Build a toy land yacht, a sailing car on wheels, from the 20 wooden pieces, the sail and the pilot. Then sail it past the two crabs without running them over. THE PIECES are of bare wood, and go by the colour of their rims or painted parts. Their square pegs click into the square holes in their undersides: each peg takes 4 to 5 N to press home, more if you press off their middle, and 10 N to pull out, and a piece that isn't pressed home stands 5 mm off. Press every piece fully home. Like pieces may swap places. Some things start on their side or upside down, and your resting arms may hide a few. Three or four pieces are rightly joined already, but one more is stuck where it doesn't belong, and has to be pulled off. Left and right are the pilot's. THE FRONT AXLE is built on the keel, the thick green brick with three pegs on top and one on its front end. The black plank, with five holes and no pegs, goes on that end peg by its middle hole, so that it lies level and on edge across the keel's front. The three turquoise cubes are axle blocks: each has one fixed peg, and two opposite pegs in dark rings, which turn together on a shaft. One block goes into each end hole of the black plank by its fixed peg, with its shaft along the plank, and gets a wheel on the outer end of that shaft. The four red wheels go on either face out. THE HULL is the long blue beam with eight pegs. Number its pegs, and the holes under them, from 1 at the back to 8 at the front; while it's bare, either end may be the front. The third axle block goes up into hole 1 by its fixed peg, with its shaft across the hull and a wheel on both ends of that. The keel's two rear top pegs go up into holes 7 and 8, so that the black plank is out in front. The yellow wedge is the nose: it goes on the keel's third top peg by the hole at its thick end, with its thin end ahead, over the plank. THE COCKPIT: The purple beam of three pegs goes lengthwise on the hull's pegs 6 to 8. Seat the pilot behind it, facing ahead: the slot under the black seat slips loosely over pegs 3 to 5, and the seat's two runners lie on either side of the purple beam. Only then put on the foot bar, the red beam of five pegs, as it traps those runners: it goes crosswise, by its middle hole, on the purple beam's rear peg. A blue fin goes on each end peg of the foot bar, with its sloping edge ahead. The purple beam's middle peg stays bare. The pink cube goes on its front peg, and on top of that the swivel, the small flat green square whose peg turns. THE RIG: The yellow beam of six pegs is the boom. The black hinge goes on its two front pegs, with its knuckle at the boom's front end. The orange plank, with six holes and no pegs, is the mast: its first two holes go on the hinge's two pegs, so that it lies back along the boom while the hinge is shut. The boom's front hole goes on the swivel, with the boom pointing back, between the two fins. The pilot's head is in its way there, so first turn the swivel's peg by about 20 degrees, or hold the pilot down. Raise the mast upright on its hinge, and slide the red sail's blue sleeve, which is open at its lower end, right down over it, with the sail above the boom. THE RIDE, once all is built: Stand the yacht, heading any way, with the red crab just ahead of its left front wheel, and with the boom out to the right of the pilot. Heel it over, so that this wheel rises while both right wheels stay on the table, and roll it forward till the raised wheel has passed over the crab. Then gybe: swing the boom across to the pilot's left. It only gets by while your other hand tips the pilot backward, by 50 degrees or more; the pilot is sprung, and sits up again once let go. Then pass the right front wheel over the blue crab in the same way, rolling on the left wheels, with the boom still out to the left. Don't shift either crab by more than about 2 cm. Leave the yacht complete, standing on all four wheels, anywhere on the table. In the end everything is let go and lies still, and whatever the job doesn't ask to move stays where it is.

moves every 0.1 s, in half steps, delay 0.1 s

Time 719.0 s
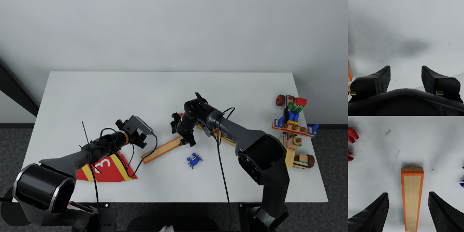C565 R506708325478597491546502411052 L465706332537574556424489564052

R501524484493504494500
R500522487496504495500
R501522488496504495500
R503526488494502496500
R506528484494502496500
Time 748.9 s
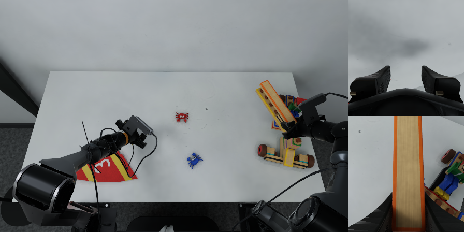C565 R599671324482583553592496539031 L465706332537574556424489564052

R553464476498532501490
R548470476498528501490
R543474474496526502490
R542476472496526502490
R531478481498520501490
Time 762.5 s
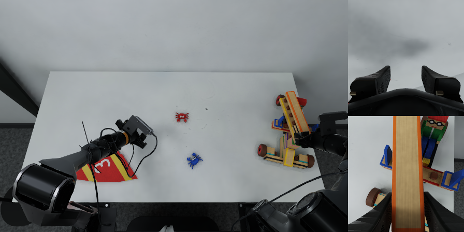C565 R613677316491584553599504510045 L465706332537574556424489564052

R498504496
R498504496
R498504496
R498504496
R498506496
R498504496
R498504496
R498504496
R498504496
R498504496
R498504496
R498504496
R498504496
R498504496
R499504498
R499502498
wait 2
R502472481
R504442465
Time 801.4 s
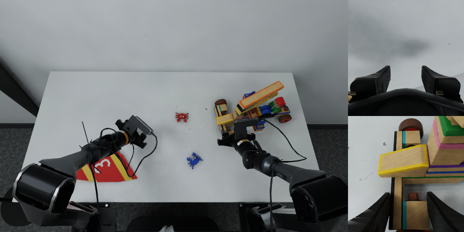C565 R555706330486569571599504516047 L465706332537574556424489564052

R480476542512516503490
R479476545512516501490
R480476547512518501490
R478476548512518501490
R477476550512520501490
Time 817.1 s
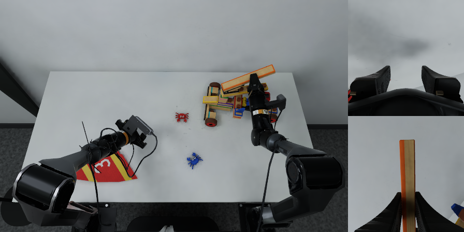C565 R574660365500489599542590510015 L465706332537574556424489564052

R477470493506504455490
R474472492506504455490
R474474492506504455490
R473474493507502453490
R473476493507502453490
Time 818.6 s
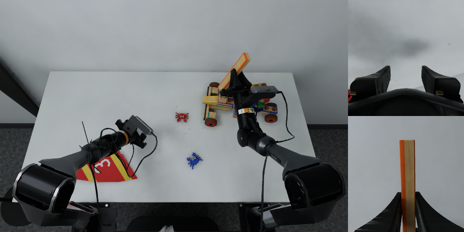C565 R552649361486480597595526519015 L465706332537574556424489564052

R480506496504502474490
R480506496503502472490
R489506496502502479490
R490508498502502481490
R489508496502502481490
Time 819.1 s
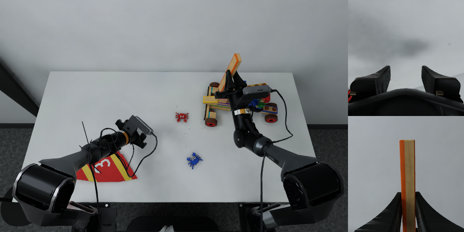C565 R547649360483480596598510519015 L465706332537574556424489564052

R488508497503502479490
R486508498503502479490
R490508498503502483490
R495508498501502488490
R499506498501502493490
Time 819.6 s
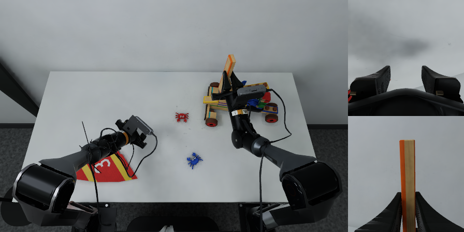C565 R544650359481480596598500520015 L465706332537574556424489564052

R502506499501502493490
R502506499500502496490
R502506499
R502506499502502495490
R502506499501502493490
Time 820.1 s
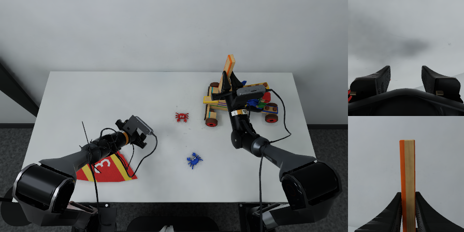C565 R544650359481480596598500519015 L465706332537574556424489564052

R502506499501502493490
R502506499499502494490
R502506499
R502506499
R502506499
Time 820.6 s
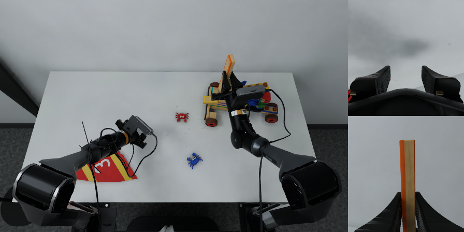C565 R544650359481479596598500519015 L465706332537574556424489564052

R502506499
R502506499
R503506501
R503506501
R502506499
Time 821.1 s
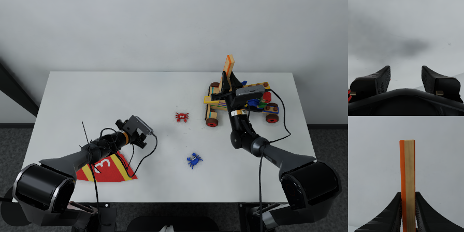C565 R544650359481480596598498519015 L465706332537574556424489564052

R503506501
R503504501
R502504499
R503504501
R503506501
R502506499
R503504501
R503504501
R502504499
R503504501
R503506501
R503504501
R510502502498500505490
R515498504498500510490
R514498502498500510490
R510500502499500507490
R505500502498500505530
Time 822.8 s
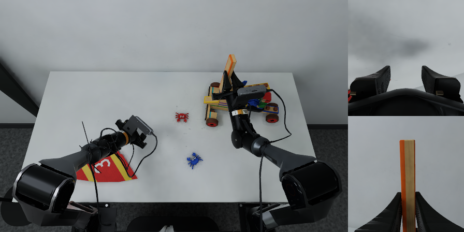C565 R545650360482479596598500518015 L465706332537574556424489564052

R505500502499500503530
R504500500499498503521
hold
R500498500498498505500
R497498499499498507500
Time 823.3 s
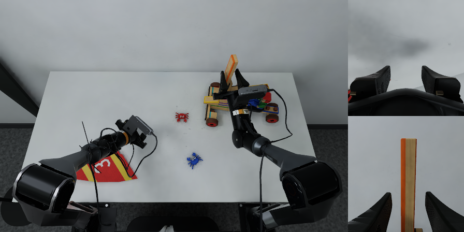C565 R546650360483480596598499518044 L465706332537574556424489564052

R497498499499498507500
R499496498499498507500
R499496498499498507500
R499498498501498506500
R499496498501498506500
R499496498501498506500
R499496498501498506500
R499496498501498506500
R497496499501498506500
R499496498501498506500
R499496498501498506500
R499496498501498506500
R499496498501498506500
R499496498501498506500
R499496498
R499496498
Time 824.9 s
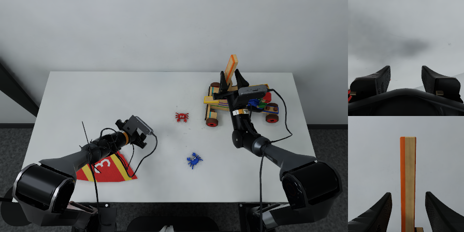C565 R546650360483480596598501518044 L465706332537574556424489564052

hold
hold
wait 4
R503498477 L472500511502496510492
R508498455 L443498519506492517492
R507498457 L443498519504492518500
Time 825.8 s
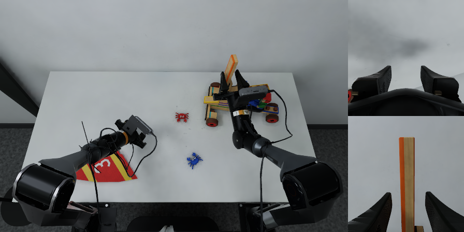C565 R547650358482480596598502518044 L463706333535575557424487563047

R511472466508502503500 L434494519505490520500
R517446475514502507500 L425492519504488523500
R523430474517504508500 L411490521504488529500
R527424477517504508500 L406488516502488528500
R531424481515506509500 L406488510500488529500
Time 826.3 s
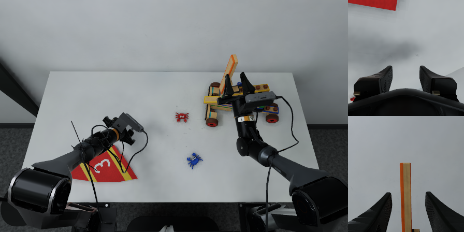C565 R549642352483473595598503518044 L449705336519578560423474558045

R535426486512506508500 L406488506497488528500
R538464502500508504500 L405486499495490528500
R542504516487508501500 L404486493493492527500
R544532524480508500500 L405486490490492526500
R535548524478508499500 L409486480487492524500
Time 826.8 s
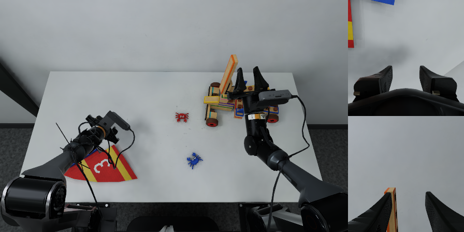C565 R556634351489469594599505513044 L430703335499581559425460553045

R523556522477506497500 L412486472483492521500
R517564523476504496500 L414488467483492521500
R516572521476504496500 L420488460480494518500
R515572519476504496500 L423488452478494514500
R513568514477502497500 L428488449477496513500
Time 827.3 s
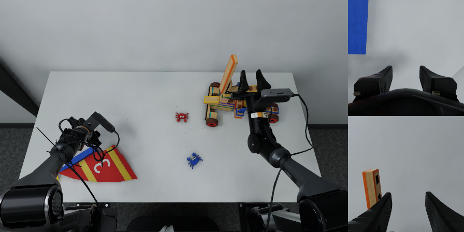C565 R561642354492480598599506509044 L413701329484586549428456554045

R509550511483502497500 L436490441475500507500
R505534506488500499500 L443492434473502504500
R502524505491500500500 L457492440477504502500
R502520504493500499500 L470494434473508495500
R502520504493500499500 L475494426473510488500
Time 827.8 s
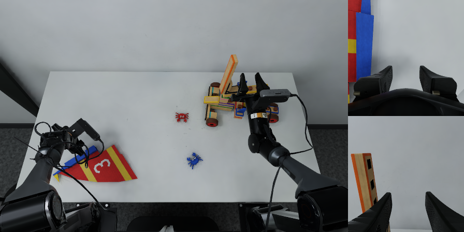C565 R562647355493485599600505508044 L401699318481592534430463561045

R502520504493500499500 L486494445480510489500
R502520504493500499500 L502496446482514484500
R502520504493502499500 L508496446484516479500
R502520504493502499500 L509494456487514482500
R502516504493500499500 L519496460490518478500
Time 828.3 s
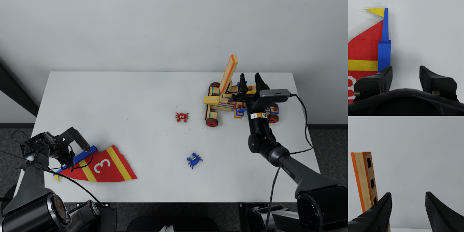C565 R562648355492486599600505508044 L398698306492597522433478571045

R501514502 L524498465494518477500
R501514502 L523498470496518477500
R501510502 L522506481497512484500
R501510502 L518514492499508489500
R501510502 L514518496498504492500
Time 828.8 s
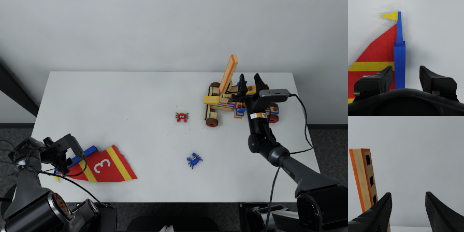C565 R562648355492487599600505508044 L400698301505598519439488578045

R501510502 L511522495498502492500
R501510502 L509524496497502493500
R503510501 L509526496498502495500
R501510502 L507524497
R501510502 L507518497
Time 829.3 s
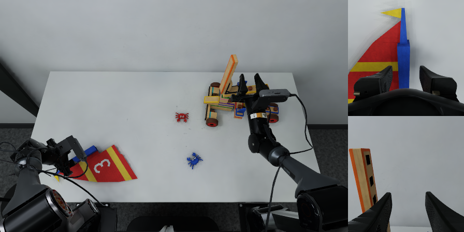C565 R562648355492487599600505508044 L402701301508598519440490579045

R501508502 L507512497
R501510502 L505510498
R501510502 L505508498
R501508502 L505508498
R501508502 L505508498
R501510502 L505508498
R501508502 L505508498
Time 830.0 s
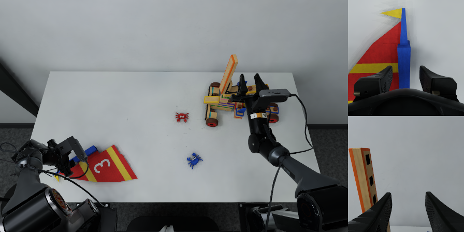C565 R562648355492488599600505508044 L402702301509598519440490579045

R501508502 L505506498
R501508502 L504504498
R501508502
R501508502
R501508502
R501508502
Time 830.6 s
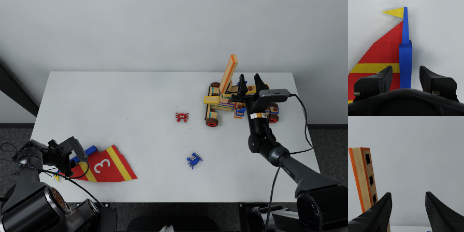C565 R562649355492488599600505508044 L402703300510598518439491579045

R501506502
hold
hold
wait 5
L503508503499500498500
L505516506
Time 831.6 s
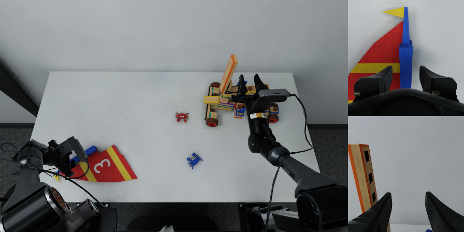C565 R562650356492489599600505508044 L403703300510598518439492579045

L505514506
L502514505
L502514504
L501514502
L499514503
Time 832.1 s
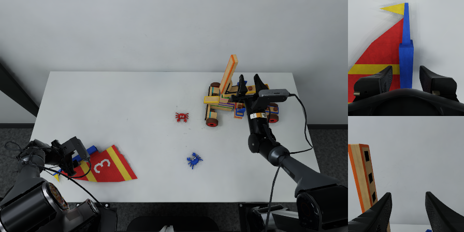C565 R562650356492489599600505508044 L404706301511598517439493579045

L500514504
L500512504
L502510504
L501506502
hold
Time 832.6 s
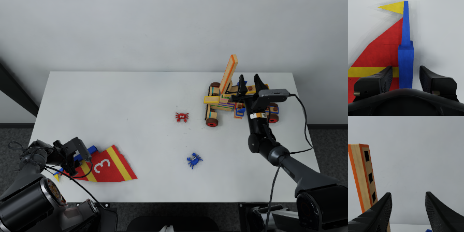C565 R562650356492489599600505508044 L404709302511598517439492579045

hold
hold
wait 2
L500500500500500500464
L500500500499500498464
L500500500500500500479
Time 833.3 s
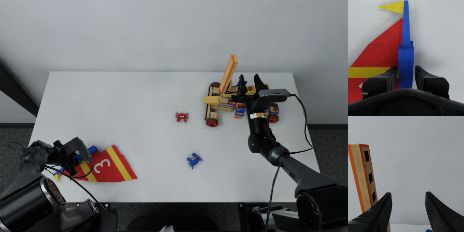C565 R562650356492489599600505508044 L404709302511598518439492579026

L500500500500500500488
L498500501500500500488
L500500500500500500488
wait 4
R487482491506494495500 L506468508503496497490
R474462481514488487500 L512436517505494496490
R465448472519482483500 L530428537511486491490
R459438464523478478500 L548436546514480487490
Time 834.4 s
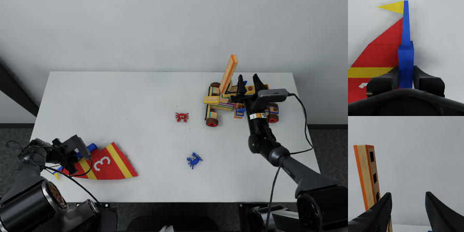C565 R560648355489488599599502512044 L405705304511597520438491578022

R461436463523480478500 L554452550516476486490
R459438459524480480500 L561454551516474482490
R458440456526478479500 L563452552515474480490
R460446455524480480500 L561454551515474480490
R458446451523480478500 L565452547514476478490
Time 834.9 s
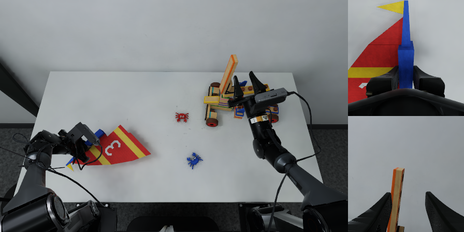C565 R553639348472479594596485525044 L416697313518594530426493567022

R459448448523480478500 L568448544515476475490
R462454449523480478500 L565448541516476477490
R461460448523480478500 L568446537513476474490
R459462444523480478500 L571444536512478473490
R462462445522480481500 L563446533513478474490
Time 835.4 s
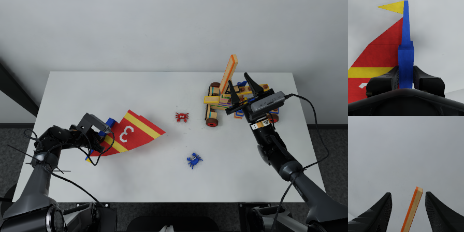C565 R546633340457473586588467534044 L430691318528588538417503555022

R460466441521480479500 L566444529512480473490
R460470437522480477500 L569440526510480469490
R463474442521482479500 L565442523509482472490
R464478440520482477500 L567440518506482471490
R462480436522480477500 L570438514505482467490
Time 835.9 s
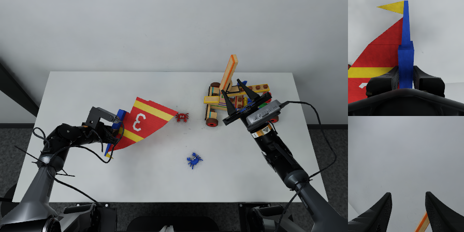C565 R539629330442471576577449539044 L444684321539581544412518545022

R466484441520482477500 L563440513506484469490
R467490438520482477500 L566436510503484468490
R466492434520482476500 L568434504502484466490
R470494439517484479500 L561438503501486469490
R469500437518482476500 L563436498500488467490
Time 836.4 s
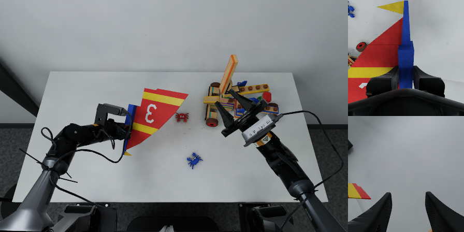C565 R533628320429474566562432539044 L458677321551572547414538535022

R470506434519482474500 L566432494498488466490
R473504442516484477500 L557436494499490470490
R474510439517484475500 L558434491496490467490
R475514436516484473500 L561430485495490465490
R479514444513486476500 L553436487497492469490
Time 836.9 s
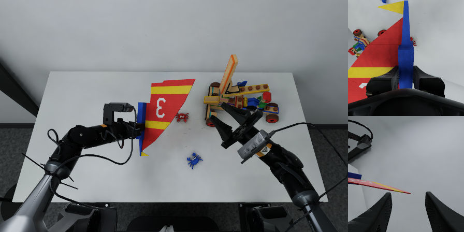C565 R529630309419481556544418536044 L471669318562564546422557527022

R478520442514484474500 L553432482493492466490
R479526439515484471500 L555430477491492465490
R482524447513486476500 L546434481492494468490
R480522456511488480500 L546432477490494467490
R477522464511490480500 L548428471489496466490
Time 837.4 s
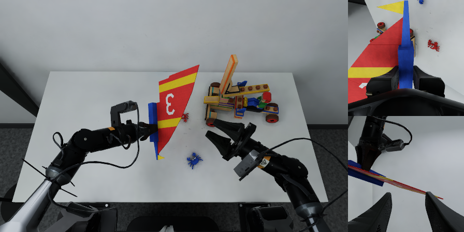C565 R526635300412492547525408531044 L482661313573554543435574517022

R480518472510492482500 L541436475491496471490
R479512488506496489500 L541432468489496470490
R476506500504498494500 L542428463485498467490
R481500502 L535436471488498473490
R491492504 L535432466484500470490
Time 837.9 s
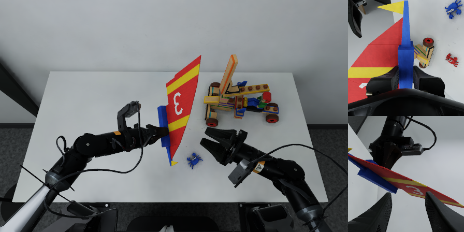C565 R521638296409499542514405527044 L491653306581544538450587505022

R495492504 L536428459482500466490
R497492503 L526436466488500473490
R500492504 L526432462484500470490
R499492503 L526432460482502471490
R499492503 L523436463484502474490
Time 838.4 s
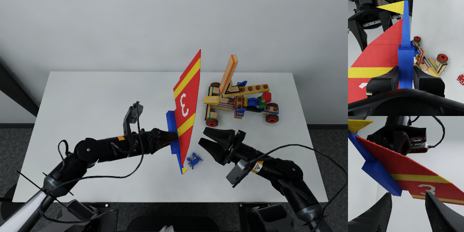C565 R521638296409499543514405527044 L498645299588535531466594492022

R498492501 L518440468486502478490
R499492503 L515444469488502479490
R499492503 L512446473489502481490
R499492503 L509450476492502482490
R499492503 L504458485496500486490
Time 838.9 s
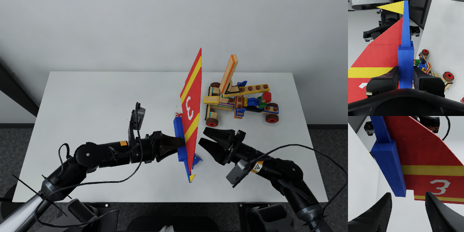C565 R521638296409499543514405527044 L502638292593528525477595480022

R498492501 L502462486499500487490
R498494501 L500462487499500489490
R499496503 L502462486498502490490
R499496503 L501462484497502488490
R499496503 L503462483497502488490
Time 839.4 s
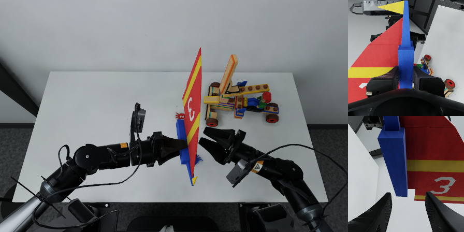C565 R521638296410498543514405526044 L503636290594525523481595474022

R499496503 L501464484499502489490
R499496503 L499468487500500491490
R498496501 L497470493504500494490
R498496501 L497472497504500494490
R499496503 L497474497506500495490
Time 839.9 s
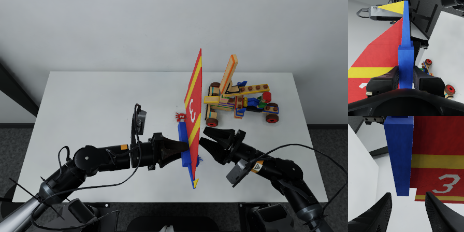C565 R521638296410498543514405526044 L504634288595523521484594471022

R501496502 L497474497506500495490
R501496502 L497474497506500495490
R498496501 L497476497506500495490
R497496499 L497476497506500495490
R498496501 L497476497506500495490
R501496502 L497476497506500495490
R501496502 L497476497507500497490
R498496501 L497478497507500497490
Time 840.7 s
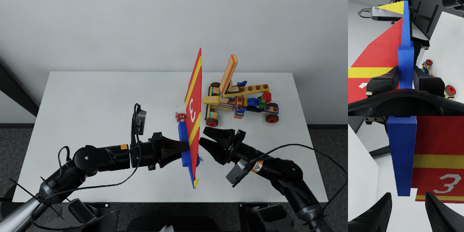C565 R521638296410498543514405526044 L504634288595522521485594471022

R497496499 L497478497507500497490
R498496501 L497478497507500497490
R501496502 L497478497507500497490
R501496502 L497478497507500497490
R498496501 L495478498507500497490
R498496501 L497480497505500498490
R498496501 L497486499
R501496502 L497492499
R500496500 L497494499
